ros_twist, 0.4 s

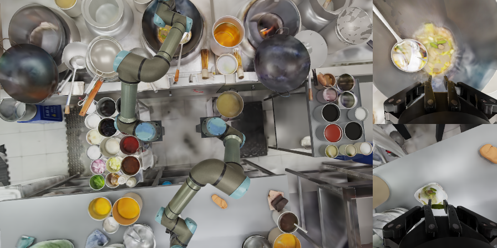R -662 83 182, -13 5 -99, -34 -94 0, 37. L 828 2 168, 27 -8 -96, 51 86 8, 36. Camera -14 -1 1349, 4 -3 -100, -8 -100 3

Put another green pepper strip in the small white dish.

right_twist: {linear: {x: -0.025, y: 0.041, z: -0.057}, angular: {x: 0.03, y: 0.11, z: -0.07}}
right_gripper: {position: 0.036}
left_twist: {linear: {x: 0.029, y: -0.029, z: -0.057}, angular: {x: -0.05, y: -0.13, z: -0.07}}
left_gripper: {position: 0.036}
